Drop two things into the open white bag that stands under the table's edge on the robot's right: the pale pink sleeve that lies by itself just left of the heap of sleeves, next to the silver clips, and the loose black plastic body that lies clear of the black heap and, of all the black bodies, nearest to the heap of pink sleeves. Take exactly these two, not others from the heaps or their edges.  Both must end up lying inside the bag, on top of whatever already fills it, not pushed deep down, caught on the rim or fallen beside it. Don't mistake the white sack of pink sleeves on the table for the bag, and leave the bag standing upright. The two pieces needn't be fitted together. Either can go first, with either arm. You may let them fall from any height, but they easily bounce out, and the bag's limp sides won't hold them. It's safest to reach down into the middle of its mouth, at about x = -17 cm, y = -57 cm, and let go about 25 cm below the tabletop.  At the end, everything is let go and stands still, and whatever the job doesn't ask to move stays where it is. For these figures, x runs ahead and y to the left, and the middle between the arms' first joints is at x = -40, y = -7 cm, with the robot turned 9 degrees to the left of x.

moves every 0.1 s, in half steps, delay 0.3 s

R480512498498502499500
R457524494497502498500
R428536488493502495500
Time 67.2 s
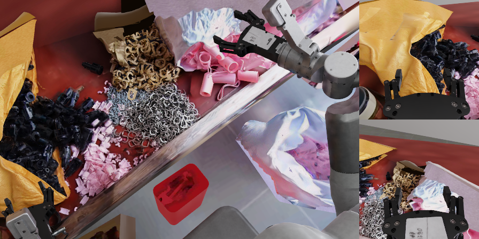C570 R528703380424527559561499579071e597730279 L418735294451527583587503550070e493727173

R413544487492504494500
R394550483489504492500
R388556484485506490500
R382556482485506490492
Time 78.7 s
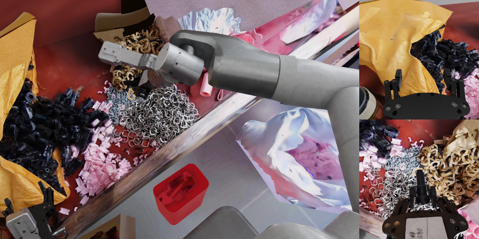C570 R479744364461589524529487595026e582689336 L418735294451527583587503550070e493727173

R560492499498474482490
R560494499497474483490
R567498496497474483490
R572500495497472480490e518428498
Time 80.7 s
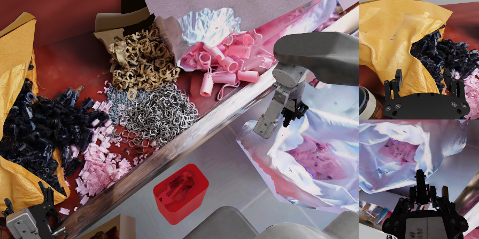C570 R578773354518598493420519557026e621658330 L418735294451527583587503550070e493727173

R591610489503500507490
R587614488503502507490
R574620489501502508490e475562511
R568624487501504508490e469584505
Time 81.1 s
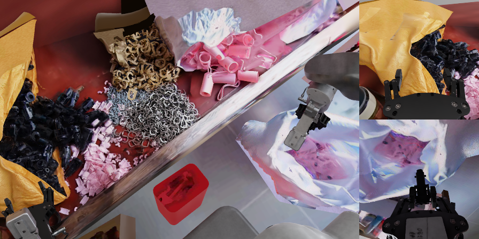C570 R596793354511599496417511555026e626665326 L418735294451527583587503550070e493727173

R555624485503506510490
R545620485503504507490
R530600489
R521582491
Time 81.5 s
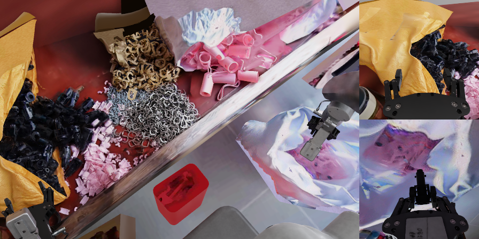C570 R609818353502600499418502557026e619677328 L418735294451527583587503550070e493727173

R510560497
R507546497
R503526500
R500516497
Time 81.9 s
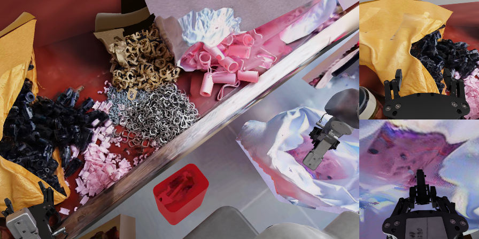C570 R615838352500600499419500558026e609696326 L418735294451527583587503550070e493727173

R497506500502502501521
R496502499502502501521
R496500499500500500517
hold
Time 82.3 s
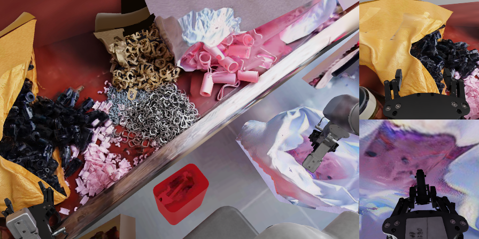C570 R615842352500600500419500558028e606702323 L418735294451527583587503550070e493727173

hold
hold
hold
hold
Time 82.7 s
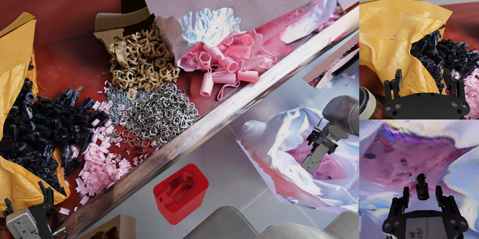C570 R615842352500600500419500558045e606701323 L418735294451527583587503550070e493727173

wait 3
R500488500
R499474502
R498452503
R496436502498498496500
R489416502495490487500
R480400503494482478500
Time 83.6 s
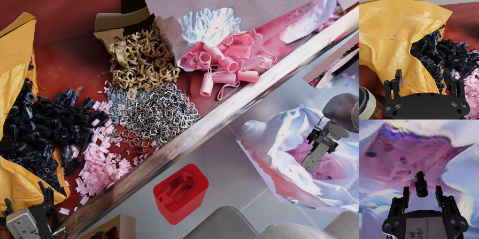C570 R615837352500600500418500558045e609695326 L418735294451527583587503550070e493727173

R467394506492480477500
R464394506493478475500e535438496
R458396507493476475500e529454494
R450398504492478477500
